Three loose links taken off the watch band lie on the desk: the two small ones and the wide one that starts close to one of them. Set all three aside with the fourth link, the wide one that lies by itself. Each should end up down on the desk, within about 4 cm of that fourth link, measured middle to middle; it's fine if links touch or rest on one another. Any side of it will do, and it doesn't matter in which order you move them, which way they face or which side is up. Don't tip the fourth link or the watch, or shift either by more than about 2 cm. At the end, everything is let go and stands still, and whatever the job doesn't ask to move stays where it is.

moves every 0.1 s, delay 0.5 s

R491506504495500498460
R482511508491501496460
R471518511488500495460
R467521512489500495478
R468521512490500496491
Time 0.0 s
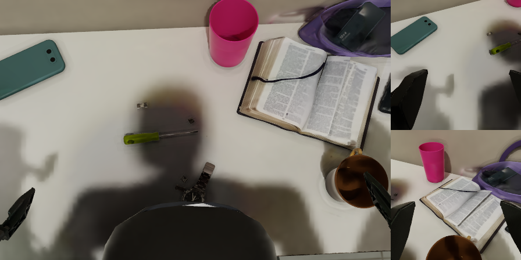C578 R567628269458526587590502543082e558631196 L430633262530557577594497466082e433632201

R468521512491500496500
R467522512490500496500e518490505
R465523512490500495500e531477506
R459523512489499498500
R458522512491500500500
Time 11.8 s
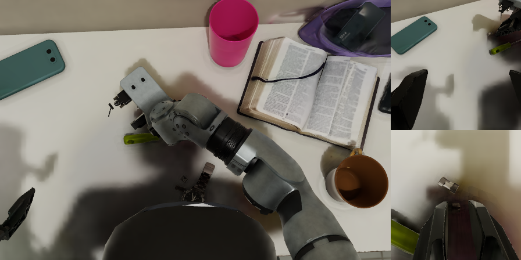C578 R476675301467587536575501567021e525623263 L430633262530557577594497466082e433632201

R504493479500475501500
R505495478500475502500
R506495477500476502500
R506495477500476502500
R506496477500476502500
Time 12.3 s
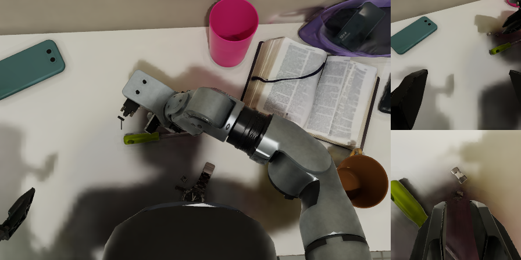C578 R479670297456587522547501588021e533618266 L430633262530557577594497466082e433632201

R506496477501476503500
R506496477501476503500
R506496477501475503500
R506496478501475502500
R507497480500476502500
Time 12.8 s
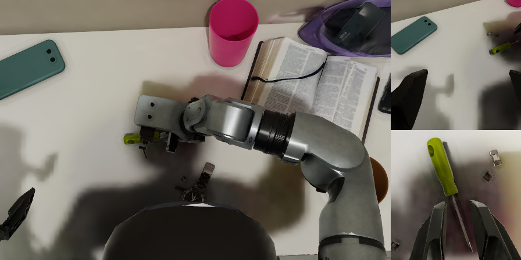C578 R483670287451587504513503599021e542615267 L430633262530557577594497466082e433632201

R507497480500476502500e510500497
R507498482501476503500e508501497
R506499485501477503500
R503498492501485502500
R503500494501485501500
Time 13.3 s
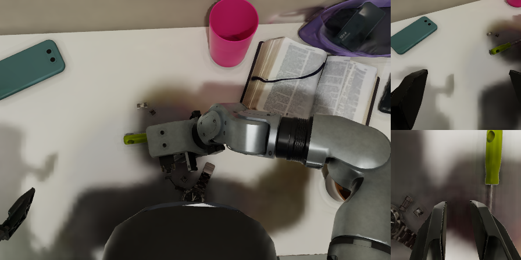C578 R488670276452586485476503597021e548612267 L430633262530557577594497466082e433632201

R503501496501485501500
R503501497501486502500
R502501497501487502500
R501502498501486502500
R501503499500485501500
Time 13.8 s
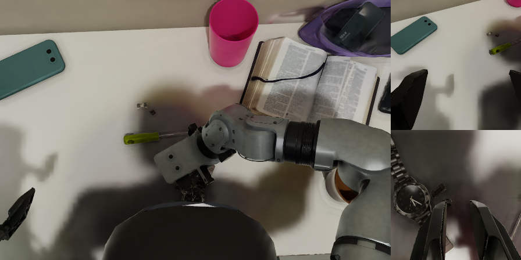C578 R491670269457585471449503586021e550612267 L430633262530557577594497466082e433632201

R500501501500490501500
R501502502501489501500
R501503501501485502500
R499502502501486502500
R500500504501493501500
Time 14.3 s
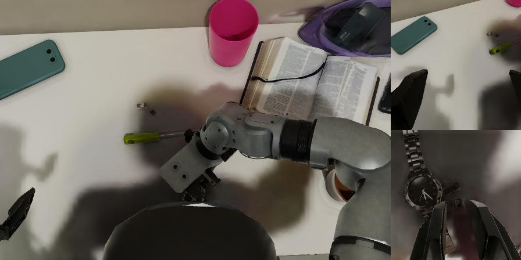C578 R492672266464585462430502572021e548612267 L430633262530557577594497466082e433632201

R500498505
R499497504
R499497504
R499497504
R499498503
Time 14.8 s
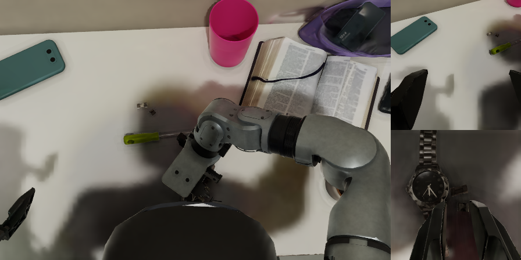C578 R493674265470585456419502558021e545614267 L430633262530557577594497466082e433632201

R499498503
R499498502
hold
hold
hold
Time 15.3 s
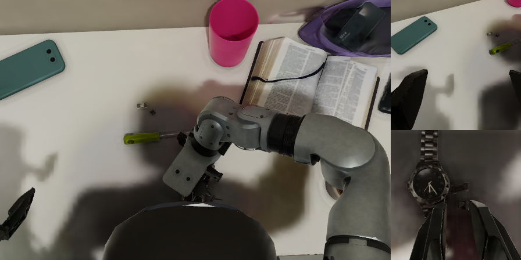C578 R493674265471585456418502558021e545614267 L430633262530557577594497466082e433632201

hold
R498504501
R497507501
R497509501
R498509500
R499508500
R501508500
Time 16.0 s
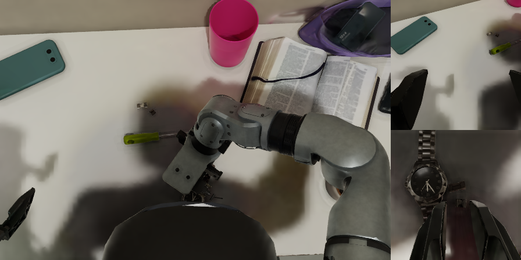C578 R492674266470585457419501558021e544614267 L430633262530557577594497466082e433632201

R502509499
R502510499
R502507498
R502505498
R502503497
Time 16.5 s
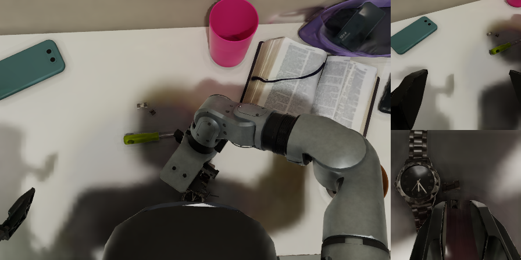C578 R491676267469585457419500559021e543615267 L430633262530557577594497466082e433632201

R501503497
R501503497
R501503498499499499480
R501503498499500499480
R502503498499500499490
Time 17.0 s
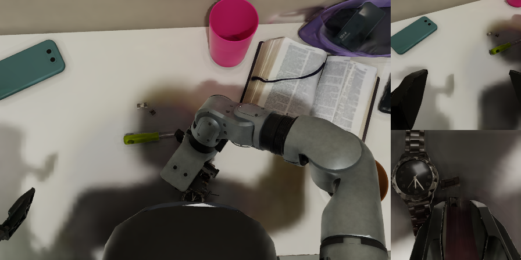C578 R491678267469585457419500558021e542616267 L430633262530557577594497466082e433632201

R502502498499500499491
R502502499499500499491
R502502499
R502502498
R502502498
R502502498
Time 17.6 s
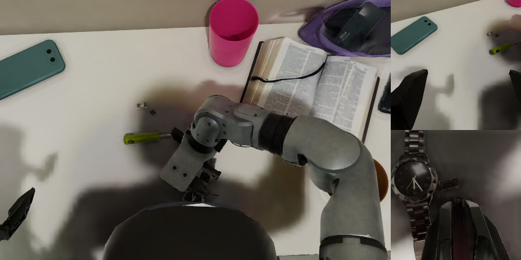C578 R491678267469585457418500558010e542617267 L430633262530557577594497466082e433632201

R502502499
R502502499
R502502499
R502502498
R502502498
R502502498
R502502499
R502502499
R502502499
R502502498
R501498499
R500494500
R500488501499508500491
R498482503499516502491
R491477508500521505491
R483475511500521506491
R479478520500522506491
R477482527500522506491
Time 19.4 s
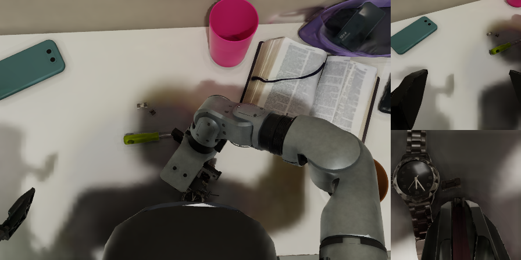C578 R492678267471585457420503559010e543616267 L430633262530557577594497466082e433632201

R475487532500523506491
R475489535501523506491
R475491536501523506491
R476492536500523505491
R476492536500523505491
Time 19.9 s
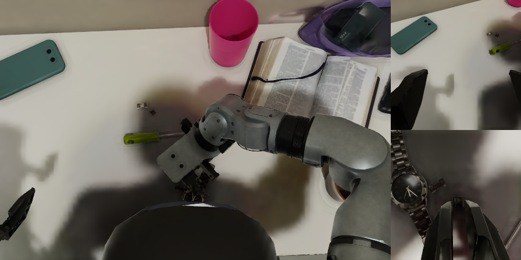C578 R489671272456584467442501582010e546614267 L430633262530557577594497466082e433632201

R477492536500524505491e480508499
R477492537501524506491e479507499
R478492538502524506491
R483494537502524504491
R482494532501523505491
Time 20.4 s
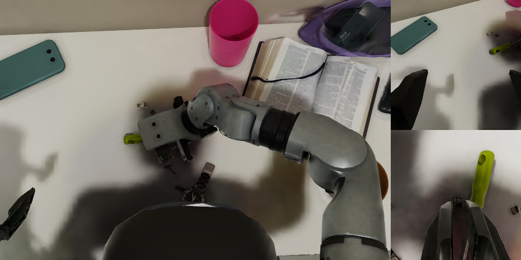C578 R479671284444581483472500596010e540616267 L430633262530557577594497466082e433632201

R483496527500523505491
R486498526500523505491
R490500521501523505491
R492502516501523505491
R494504509501515504491
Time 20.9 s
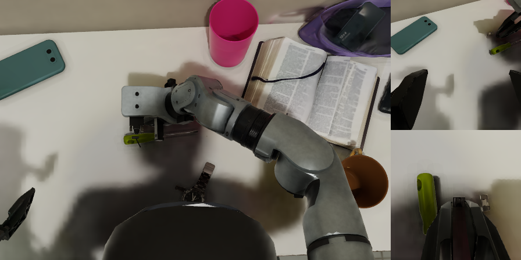C578 R470671297438578504506500600010e531619266 L430633262530557577594497466082e433632201

R495503505501507502491
R495502504
R495501504
R496502503
R496501502502498502491
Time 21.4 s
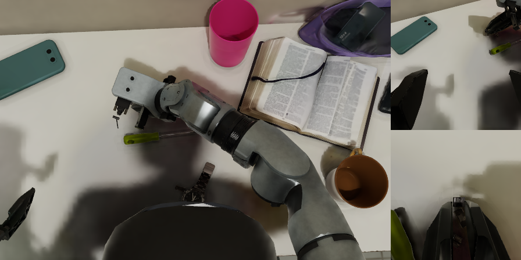C578 R467675303440576523537501593010e525621264 L430633262530557577594497466082e433632201

R496502502502498502491
R496500502
R498500502502499500514
R498500500501499499508
R500500501501499499506
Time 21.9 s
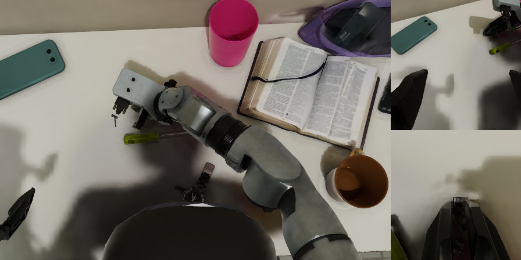C578 R467678304440576524540502592010e522622263 L430633262530557577594497466082e433632201

hold
hold
hold
hold
hold
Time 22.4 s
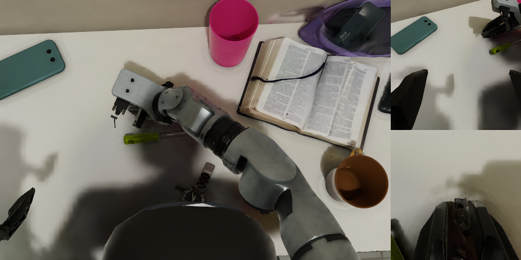C578 R465678304438574524539502592018e521622262 L430633262530557577594497466082e433632201

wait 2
R500497500
R500495500
R500488499
R497481499
R501476486499501500509
R504474474497502498509
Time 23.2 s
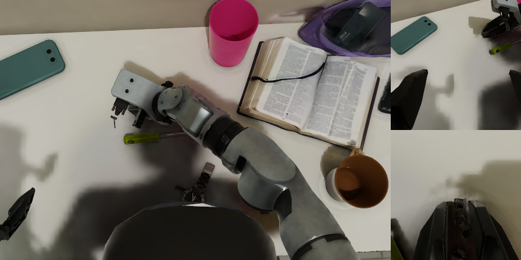C578 R466678304438575524538502593018e522622262 L430633262530557577594497466082e433632201

R509478464496502498505
R509484460496501499500
R510488463497502500500
R510488465498501500500
R511488465499502499500
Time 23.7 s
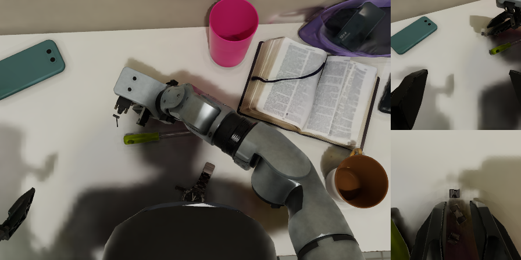C578 R471673302444579526541499591026e528623263 L430633262530557577594497466082e433632201

R513489466499502499500
R514490466499502499500
R513490466498502500500
R513491467498502500500
R510492472499501500500
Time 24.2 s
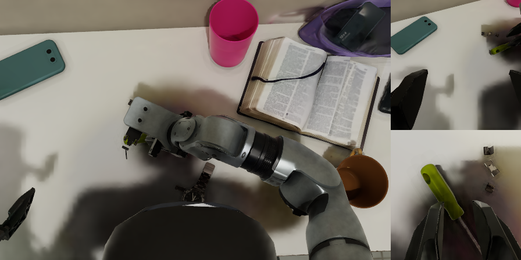C578 R478672286451584524544501590026e538629259 L430633262530557577594497466082e433632201

R509495477499501499500
R505497479
R504498481497501500500
R502498485e510498500
R500501487497500501500e510496504
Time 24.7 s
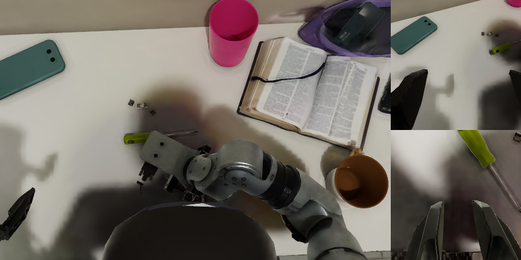C578 R487671272457587524548500588026e540636251 L430633262530557577594497466082e433632201

R499503490497501501500
R495502490497501502500
R497502491497501501500
R498503492497502501500e506495505
R498504492497502500500e508493507
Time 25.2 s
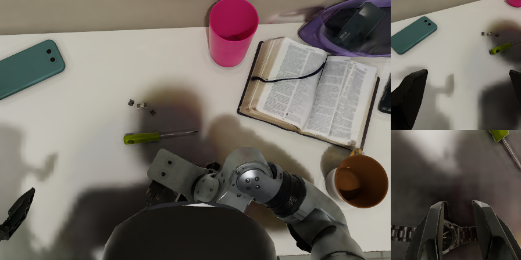C578 R491672266462589524549498587026e543638248 L430633262530557577594497466082e433632201

R497502492497502501500
R494500491497501503500
R496498496498501503500
R497498497498501503500
R497497498
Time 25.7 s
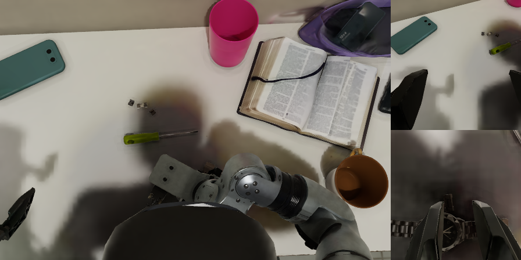C578 R492674265465591524550496586026e545637249 L430633262530557577594497466082e433632201

R497497499
R497497499
R498498499
hold
hold
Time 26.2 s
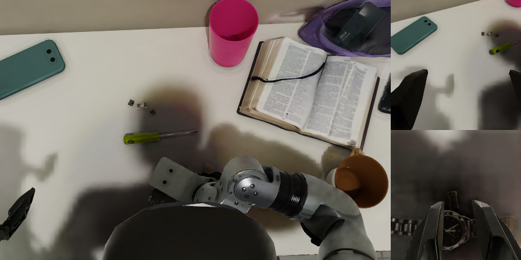C578 R491674263464591522550499586026e546635251 L430633262530557577594497466082e433632201

hold
hold
R498504500
R498508501
R498510503
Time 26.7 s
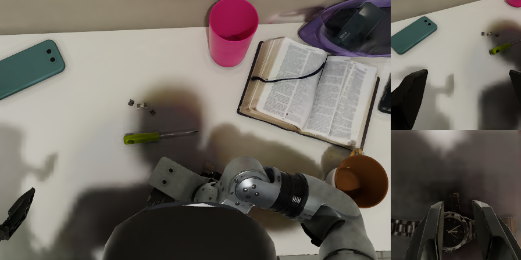C578 R491674263463590522551501586026e546636250 L430633262530557577594497466082e433632201

R499510503e501496504
R499507502e501495506
R500507500
R501508500
R502509501
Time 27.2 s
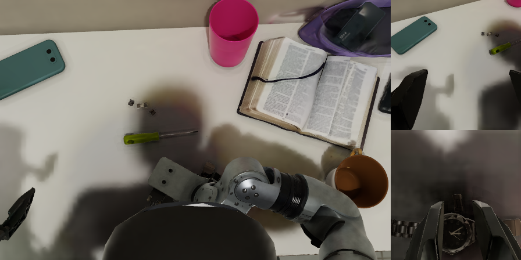C578 R490675262462590521551502586026e546636250 L430633262530557577594497466082e433632201

R503507501
R503505501501500498493
R504504500501499498493
R504504500500499498495
R503504499
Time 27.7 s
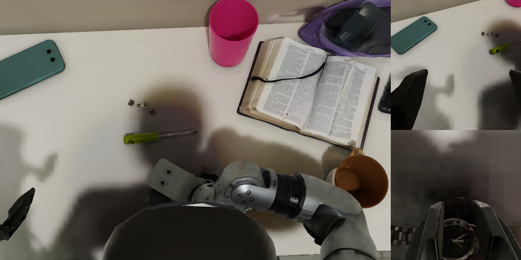C578 R489678262461590520551503586026e547635251 L430633262530557577594497466082e433632201

R503504498
R503504498
R503504499500500498481
R503504499500500498481
R502503497499499499492
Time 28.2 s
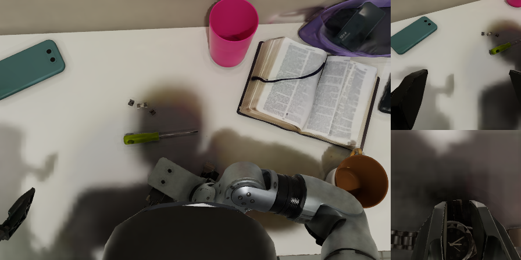C578 R489678263461589522551502586020e547635251 L430633262530557577594497466082e433632201

R502504497499499499493
R502503496499499499493
R501503496
R502503496
R502503497
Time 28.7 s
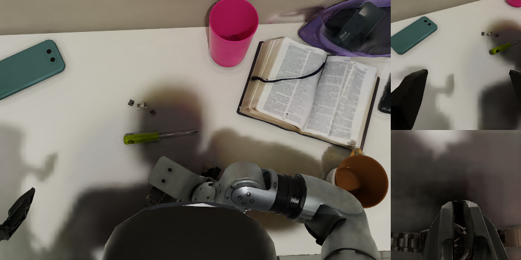C578 R489678264462589523552500586009e547635251 L430633262530557577594497466082e433632201

R502503496
R502503496
R502503497
R502503496
R502503496
R502503496
R502503496
R502503496
R502503496
R502503496
R499494500
R496485503
R491476513499504500493
R485470524500510502493
R482479532500512502493
R480488536500512503493
R481495536501510502493
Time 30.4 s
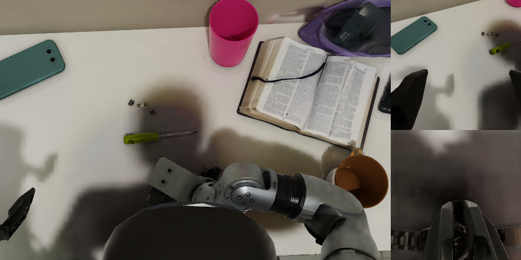C578 R490677263463591522550500587009e545634252 L430633262530557577594497466082e433632201

R482497540502511502493
R482497541502511502493
R482497540502511502493
R481498541503511502493
R482500539503511502493
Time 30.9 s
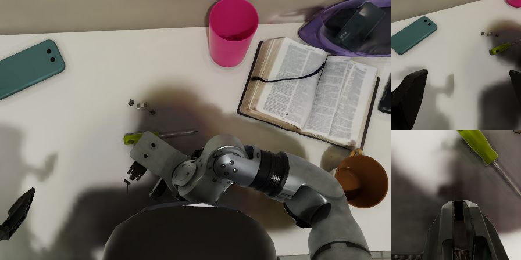C578 R482670274465590526560501580009e537630258 L430633262530557577594497466082e433632201

R485500535503510502493
R490505528503510501493
R492507523503510501493
R492507519503509501493
R497502516503506501493
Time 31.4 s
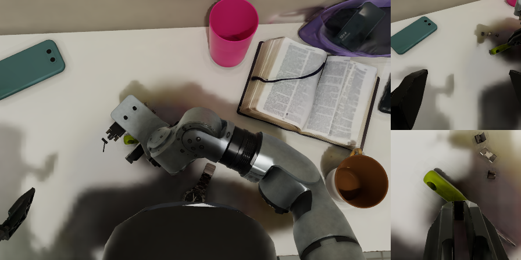C578 R473670289467589532571501571009e528624262 L430633262530557577594497466082e433632201

R498502510503503501493
R498502507503501501493
R500503507503501500493
R498503505
R498503504
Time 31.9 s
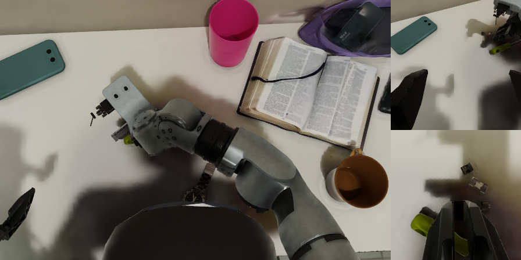C578 R469674296470588536579502561009e520621262 L430633262530557577594497466082e433632201

R498504504
R499504504
R498501504
R500500503502499499514
R501500502502499499510
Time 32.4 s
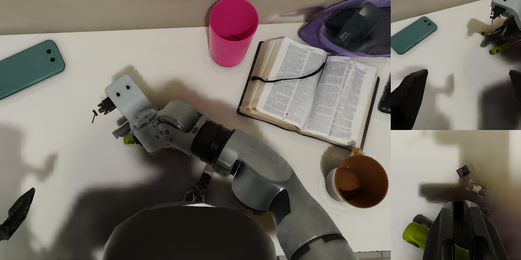C578 R470677297470588537580502560009e519621262 L430633262530557577594497466082e433632201

R501500502502500498507
R502499503
R503500504
R502500502
R502500502
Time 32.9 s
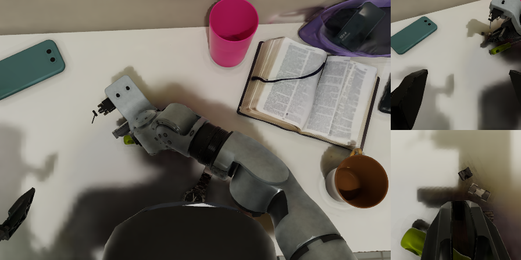C578 R468678297468587537579503561018e518622261 L430633262530557577594497466082e433632201

R501499501
R501499501
hold
hold
hold
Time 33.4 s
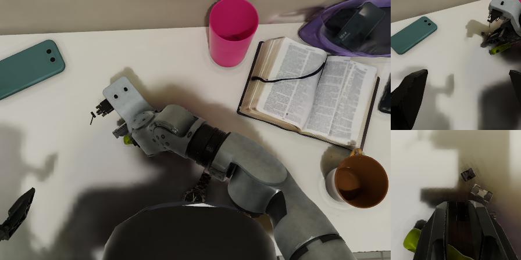C578 R468678298469587538579501561018e518621261 L430633262530557577594497466082e433632201

hold
R499497500
R499495500
R498488499
R496482499
R498471493502499505540
R500463488504499507540
R504459481506498509540
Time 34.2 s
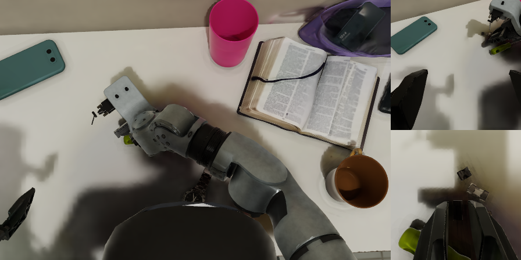C578 R470678298472588539580499561018e519622261 L430633262530557577594497466082e433632201

R503457476507498510533
R504463478508498510521
R502468481508498510509
R498479489506499507500
R496487495502499505500
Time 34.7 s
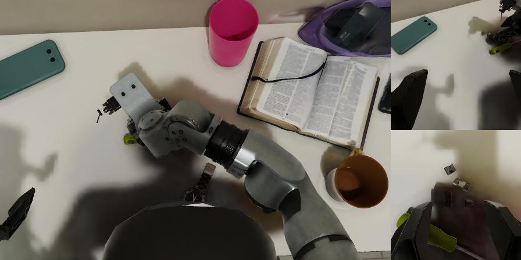C578 R474668296470585543580498560062e526625262 L430633262530557577594497466082e433632201

R495493499500500503500
R495495498499500503500e497502498
R495495499499500503500
R495495499499500503500
R498497500
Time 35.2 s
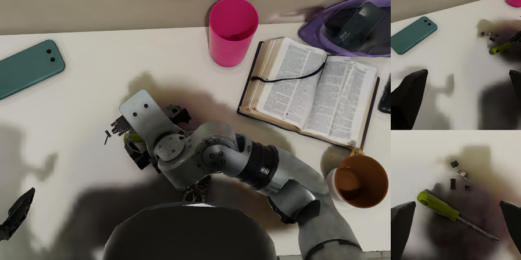C578 R477659290464578551580498561081e534630258 L430633262530557577594497466082e433632201

R498498500
R498498499
hold
hold
hold
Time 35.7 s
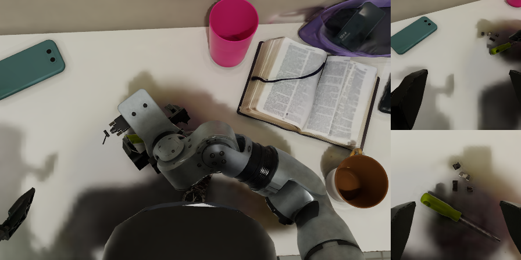C578 R476658290462578550580500560081e533630258 L430633262530557577594497466082e433632201

hold
hold
hold
hold
hold
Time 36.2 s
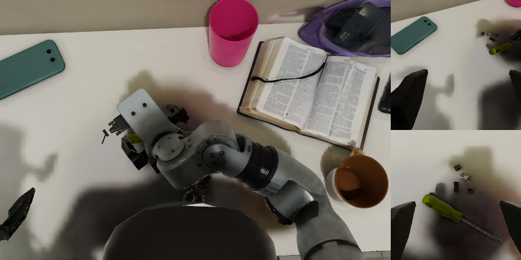C578 R476658289462577550580500560081e533630258 L430633262530557577594497466082e433632201

hold
hold
hold
hold
hold
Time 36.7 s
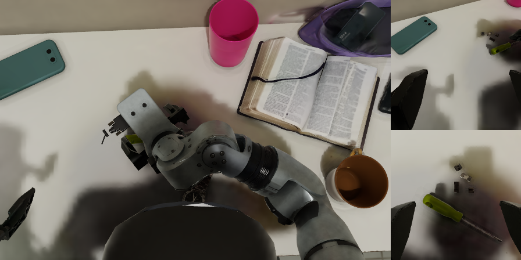C578 R476658289462577550580500560081e533630258 L430633262530557577594497466082e433632201

hold
hold
hold
hold
hold
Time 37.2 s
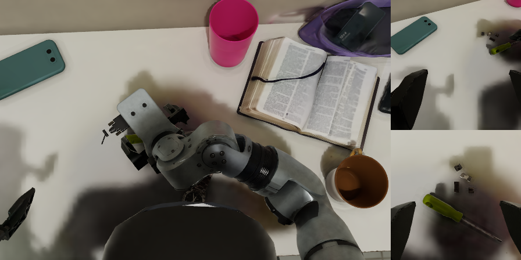C578 R476658289462577550580500560081e533630258 L430633262530557577594497466082e433632201

done
